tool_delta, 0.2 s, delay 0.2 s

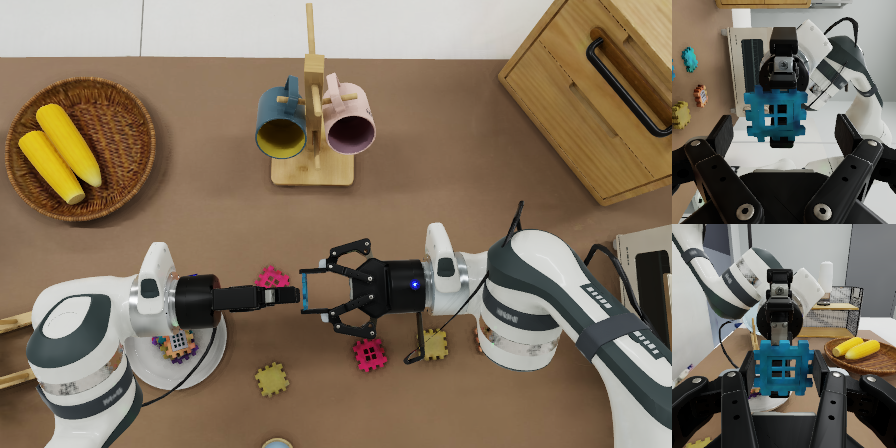R -36 669 4, -100 1 -5, -5 0 100, 52. L -48 667 -1, 100 1 7, 1 -100 0, 87. Camera 911, 1 99 15, 100 -1 0

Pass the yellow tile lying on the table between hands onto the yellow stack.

R481497451499472502490 L473473466530505495501
